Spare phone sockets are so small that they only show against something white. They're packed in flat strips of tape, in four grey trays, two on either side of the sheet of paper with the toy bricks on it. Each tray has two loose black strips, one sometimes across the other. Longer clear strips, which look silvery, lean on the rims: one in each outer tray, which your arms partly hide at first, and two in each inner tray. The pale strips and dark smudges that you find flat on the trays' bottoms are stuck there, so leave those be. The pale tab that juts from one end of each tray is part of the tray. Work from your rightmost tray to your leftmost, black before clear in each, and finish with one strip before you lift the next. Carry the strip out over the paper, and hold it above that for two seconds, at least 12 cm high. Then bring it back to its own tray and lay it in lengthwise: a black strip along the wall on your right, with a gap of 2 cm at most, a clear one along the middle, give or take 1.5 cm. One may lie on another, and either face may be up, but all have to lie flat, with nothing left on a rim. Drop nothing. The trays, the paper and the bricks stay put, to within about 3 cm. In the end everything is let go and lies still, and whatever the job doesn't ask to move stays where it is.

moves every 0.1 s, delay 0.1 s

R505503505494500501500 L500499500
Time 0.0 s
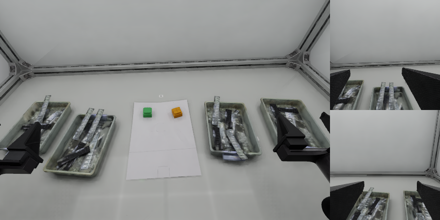C547 R570562306503505600600501497088 L423562303503501600600498497088

R511506511488501501500 L500499500
R520510516482504501500
R522514518479504501500
R523516518478503502500
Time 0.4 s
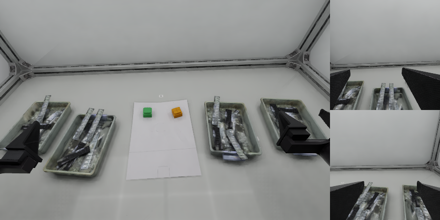C547 R573564310502520598600501497088 L423561303503500600600498497088

R522516518478503502500
R522516518477503502500
R520514519478502502500
R520514519478502503500
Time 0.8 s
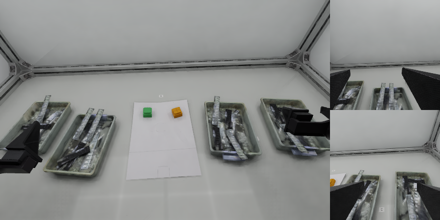C547 R581569317505546589600501494088 L423561303503500600600498497088

R521514519478502503500
R521514519479502502500
R521513519479502502500
R520514519479502502500
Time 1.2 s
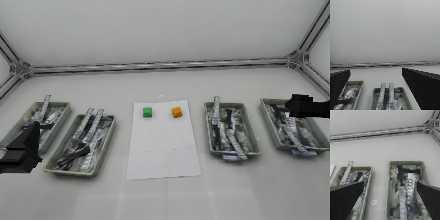C547 R588573323505569572600502491088 L423561303503500600600498497088

R520513519479502502500
R520514519479502502500
R520513519480501502500
R518513518481501502500
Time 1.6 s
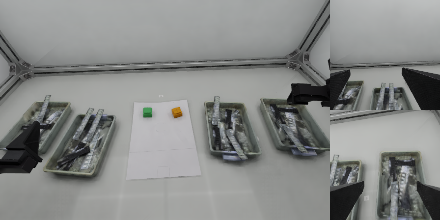C547 R595578330506586551599501488088 L423561303503500600600498497088

R516512516484501502500
R513510514487501502500
R509507508492500501500
R507505507494500501500
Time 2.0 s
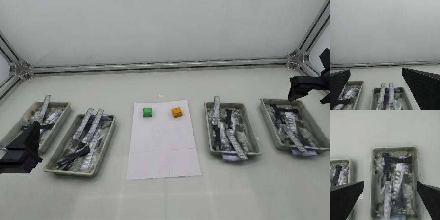C547 R600581335504594533599500486088 L423561303503500600600498497088

R507504505493500501500
R508504506494501500500
R507505506494501500500
R506505506494500501500
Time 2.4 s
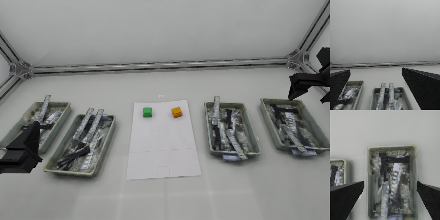C547 R602582336504597525599500486088 L423561303503500600600498497088

R506504506494500501500
R506503505495500500500
R504502503
R502502501
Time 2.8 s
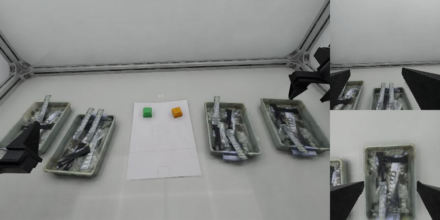C547 R604583338504598518599499485088 L423561303503500600600498497088

hold
hold
hold
R498506503498498500460
R494512506495496501460
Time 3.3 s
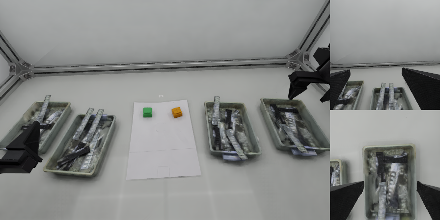C547 R604584338504598518599499485082 L423561303503500600600498497088

R491517508493495501462
R489518509493494501481
R490517508494494501492
R493511505496496500500
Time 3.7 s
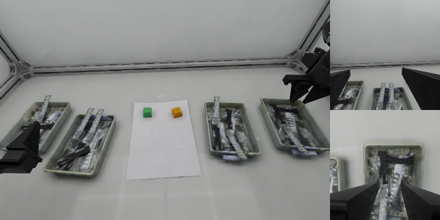C547 R601589341502599510600499491038 L423561303503500600600498497088

R495508504497497500500
R495507505497497500500
R495507505497497500500
R494507504497497501500
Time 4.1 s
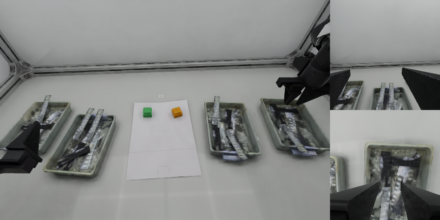C547 R600592342502600506600499495037 L423561303503500600600498497088

R495507504497498501500
R495507504497498500500
R495507504497498500500
R496504502
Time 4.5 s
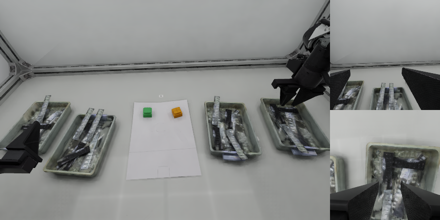C547 R598595343501600502600499497037 L423561303503500600600498497088

R498502501
hold
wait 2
R499510501
R499519501
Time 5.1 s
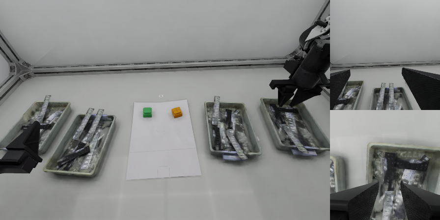C547 R598596344501600501600499498037 L423561303503500600600498497088

R498523499
R498521497
R499517498
R499513498
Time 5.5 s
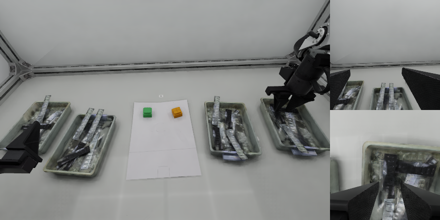C547 R597603344501600501600499498037 L423561303503500600600498497088

R499511498
R499510499
R499510499
R499510499
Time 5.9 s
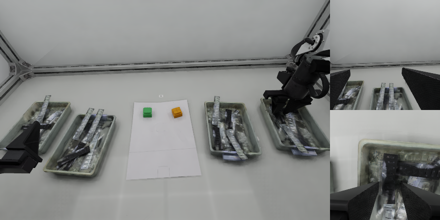C547 R597606344501600501600499498037 L423561303503500600600498497088

R499507499
R500505499
R500505499
R499505499500499500475
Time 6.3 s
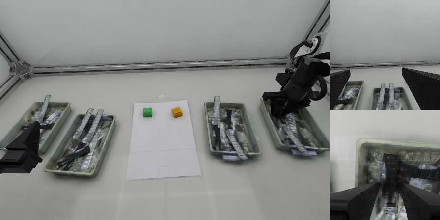C547 R597608344501600501600499498037 L423561303503500600600498497088

R499505499500499500475
R500505498499500500485
R500505497499500500492
R500505497499500500492
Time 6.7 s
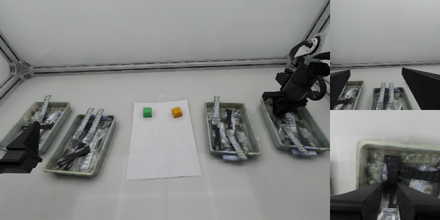C547 R597608345501600502600499499021 L423561303503500600600498497088

R500505497499500500492
R500505497
R500505497
R500505497
R500505497
R500505497
R500505497
R500505497
R500505497
R500495497
R500485497
R492469497
R486456501
R475462502503501500490
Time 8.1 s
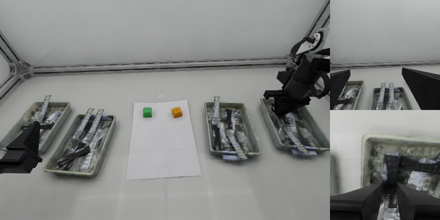C547 R596603342501600498600499499021 L423561303503500600600498497088

R468475501503501500490
R464485498
R462488494
R462488494501500500490
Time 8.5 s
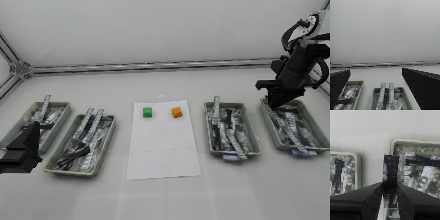C547 R585595342501600500600499498021 L423561303503500600600498497088

R463488495
R463488495
R463489494501500501490
R463489494
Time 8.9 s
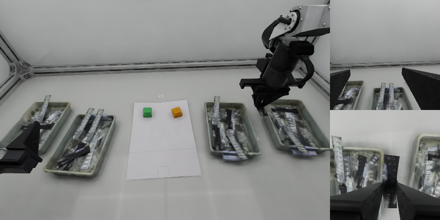C547 R571592340501600500600499496021 L423561303503500600600498497088

R463489494
R463488494500500500490
R462488494
R462488496
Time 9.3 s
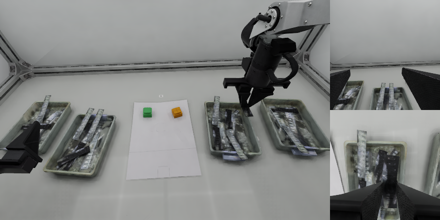C547 R558589337501600499600498495021 L423561303503500600600498497088

R463488497502500501490
R463488496
R463488495
R462487495
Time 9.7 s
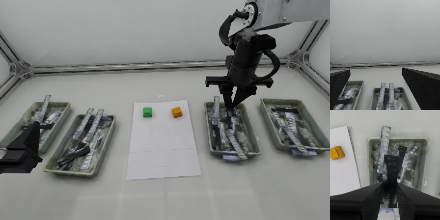C547 R545586335502600500600498493021 L423561303503500600600498497088

R462488496501500500490
R463489496
R463491495
R463491495
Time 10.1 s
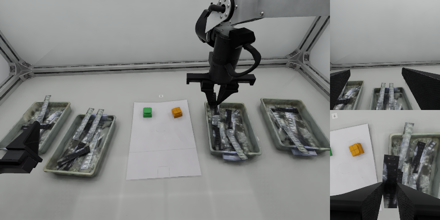C547 R532582333502600500600499492021 L423561303503500600600498497088

R463491495501500501490
R463491495
R463491495
R465491495500500500490
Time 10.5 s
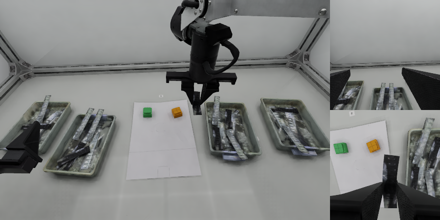C547 R519579331501600501600499492021 L423561303503500600600498497088

R469493496
R476495497
R486497499
R489497499
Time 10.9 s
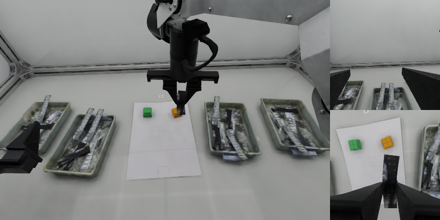C547 R509577329501600501600499492021 L423561303503500600600498497088

R489496498
R488496498
R489496498
R490496499
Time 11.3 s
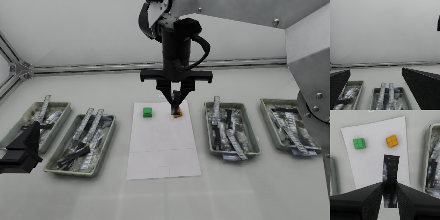C547 R505576329502600501600498492021 L423561303503500600600498497088

R491497499500501501490
R491497499
R492497499
R494497499
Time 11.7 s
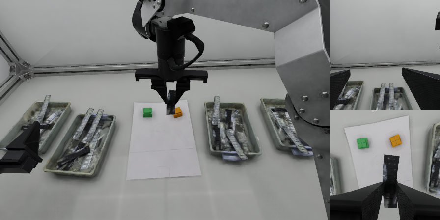C547 R502576329501600501600499491021 L423561303503500600600498497088

R497498499
R499498499
R499498499
R499498499
R499498499
R499498499
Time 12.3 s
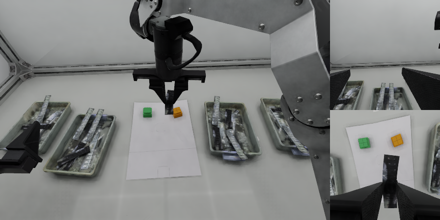C547 R501575329501600501600499491021 L423561303503500600600498497088

hold
hold
hold
hold
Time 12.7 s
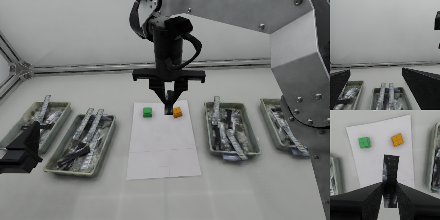C547 R501575328501600500600499491021 L423561303503500600600498497088

hold
hold
hold
hold
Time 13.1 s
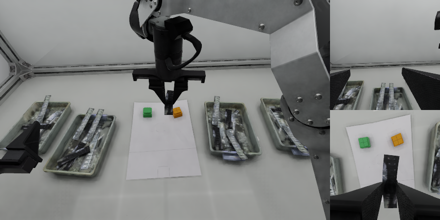C547 R501575328501600500600499491021 L423561303503500600600498497088

hold
hold
hold
hold
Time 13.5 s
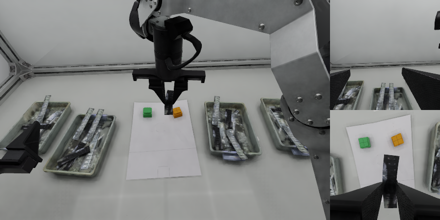C547 R501575328501600500600499491021 L423561303503500600600498497088

hold
hold
hold
hold
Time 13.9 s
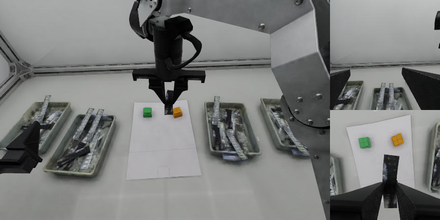C547 R501575328501600500600499491021 L423561303503500600600498497088

hold
hold
hold
hold
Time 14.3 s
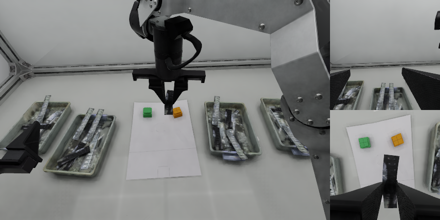C547 R501575328501600500600499491021 L423561303503500600600498497088

R514502500
R528505501
R537506501
R540505502
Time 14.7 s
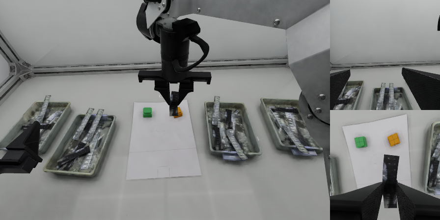C547 R506576328501600500600499491021 L423561303503500600600498497088

R539505500500502500490
R539505500
R539506500
R539506501
